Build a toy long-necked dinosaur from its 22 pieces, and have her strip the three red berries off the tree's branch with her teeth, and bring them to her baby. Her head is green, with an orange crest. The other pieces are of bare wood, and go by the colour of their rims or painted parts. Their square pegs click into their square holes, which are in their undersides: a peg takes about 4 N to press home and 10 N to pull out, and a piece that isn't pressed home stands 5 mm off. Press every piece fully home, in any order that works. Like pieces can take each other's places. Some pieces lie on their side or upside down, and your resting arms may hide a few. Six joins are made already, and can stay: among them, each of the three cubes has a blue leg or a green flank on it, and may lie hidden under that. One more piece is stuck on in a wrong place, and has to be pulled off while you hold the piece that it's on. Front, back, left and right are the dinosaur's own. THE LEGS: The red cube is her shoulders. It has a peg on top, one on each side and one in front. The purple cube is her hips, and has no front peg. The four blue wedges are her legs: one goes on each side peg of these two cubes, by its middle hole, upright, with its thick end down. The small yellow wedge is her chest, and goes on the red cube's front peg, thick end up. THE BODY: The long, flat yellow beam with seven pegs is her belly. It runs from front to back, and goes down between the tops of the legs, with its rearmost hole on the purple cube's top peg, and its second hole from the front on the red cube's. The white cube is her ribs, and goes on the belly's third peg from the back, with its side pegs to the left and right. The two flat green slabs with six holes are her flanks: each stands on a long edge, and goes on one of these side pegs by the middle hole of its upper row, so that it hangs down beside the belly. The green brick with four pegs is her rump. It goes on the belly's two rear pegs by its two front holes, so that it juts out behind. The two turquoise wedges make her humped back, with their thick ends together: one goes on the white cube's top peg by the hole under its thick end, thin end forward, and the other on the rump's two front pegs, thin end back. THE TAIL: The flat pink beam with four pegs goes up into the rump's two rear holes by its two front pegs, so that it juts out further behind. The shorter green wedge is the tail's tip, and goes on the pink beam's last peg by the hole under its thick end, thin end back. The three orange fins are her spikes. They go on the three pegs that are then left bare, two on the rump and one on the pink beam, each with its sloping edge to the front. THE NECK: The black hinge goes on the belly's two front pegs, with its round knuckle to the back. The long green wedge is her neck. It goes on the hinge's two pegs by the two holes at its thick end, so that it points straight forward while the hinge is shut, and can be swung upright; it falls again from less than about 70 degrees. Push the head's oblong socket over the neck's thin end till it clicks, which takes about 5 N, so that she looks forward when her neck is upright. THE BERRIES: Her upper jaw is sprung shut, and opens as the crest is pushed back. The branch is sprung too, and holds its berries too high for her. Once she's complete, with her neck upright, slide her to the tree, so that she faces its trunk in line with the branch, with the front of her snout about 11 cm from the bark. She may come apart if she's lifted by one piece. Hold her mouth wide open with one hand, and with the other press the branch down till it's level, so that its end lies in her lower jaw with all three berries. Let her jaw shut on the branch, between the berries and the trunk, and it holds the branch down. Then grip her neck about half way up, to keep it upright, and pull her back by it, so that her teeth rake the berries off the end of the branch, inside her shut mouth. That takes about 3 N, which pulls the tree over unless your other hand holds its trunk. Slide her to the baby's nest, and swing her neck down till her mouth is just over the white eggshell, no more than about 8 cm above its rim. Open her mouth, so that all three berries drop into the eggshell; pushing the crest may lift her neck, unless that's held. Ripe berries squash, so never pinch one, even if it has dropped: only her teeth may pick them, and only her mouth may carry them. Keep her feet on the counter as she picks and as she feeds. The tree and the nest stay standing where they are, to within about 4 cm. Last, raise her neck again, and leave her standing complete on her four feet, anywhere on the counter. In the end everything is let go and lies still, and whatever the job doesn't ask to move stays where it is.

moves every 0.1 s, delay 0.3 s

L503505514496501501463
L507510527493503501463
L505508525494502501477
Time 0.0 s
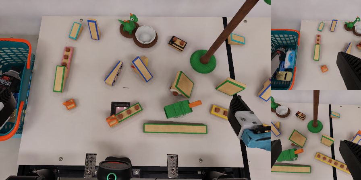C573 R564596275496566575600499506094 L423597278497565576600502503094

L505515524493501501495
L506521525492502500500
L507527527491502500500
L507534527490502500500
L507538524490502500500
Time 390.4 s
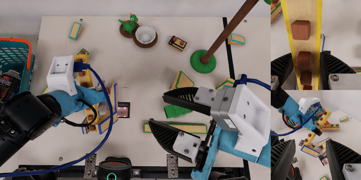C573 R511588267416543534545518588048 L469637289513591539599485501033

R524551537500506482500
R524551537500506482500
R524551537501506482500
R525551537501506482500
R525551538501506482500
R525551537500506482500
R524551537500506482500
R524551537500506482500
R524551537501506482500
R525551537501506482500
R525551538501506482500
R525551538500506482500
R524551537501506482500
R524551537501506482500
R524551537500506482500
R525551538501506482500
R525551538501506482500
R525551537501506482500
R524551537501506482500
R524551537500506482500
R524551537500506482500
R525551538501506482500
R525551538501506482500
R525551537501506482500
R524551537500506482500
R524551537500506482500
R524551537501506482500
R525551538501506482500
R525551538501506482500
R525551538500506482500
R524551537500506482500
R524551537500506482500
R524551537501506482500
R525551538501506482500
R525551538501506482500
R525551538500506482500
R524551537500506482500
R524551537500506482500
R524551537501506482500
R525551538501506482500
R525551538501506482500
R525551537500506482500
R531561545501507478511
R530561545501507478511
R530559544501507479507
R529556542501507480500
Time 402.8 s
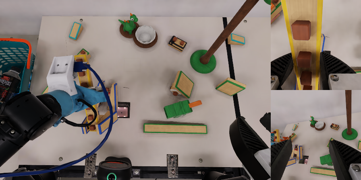C573 R547579262463545582591537521059 L469637289513591539599485501033

R533534531493508476500
R532534531493508476500
R531534530493507476500
R531534530492506476500
R531535530492506476500
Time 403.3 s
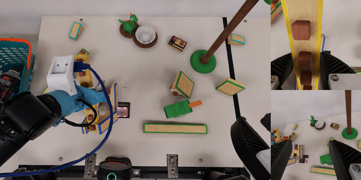C573 R548579262465545582591537519059 L469637289513591539599485501033

R533535530492507476500
R533535530492507476500
R533535530492507476500
R532535531492507477500
R530534534493507478500
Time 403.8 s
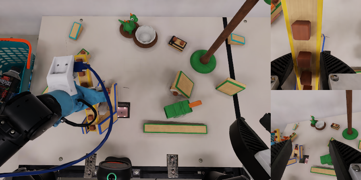C573 R547579262464545582591537520059 L469637289513591539599485501033

R527532538495507479500
R523529543498506480500
R519526550501505482500
R514520556505504484500
R510513563509504487500
R508509567511505489500
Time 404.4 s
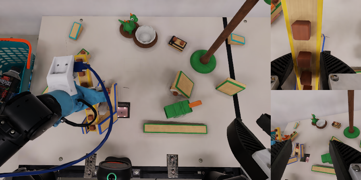C573 R546581262462546580590539521059 L469637289513591539599485501033

R507509569512506490500
R508509570513507492500
R509509571514508493500
R511509571515510494500
R517510571515513494500
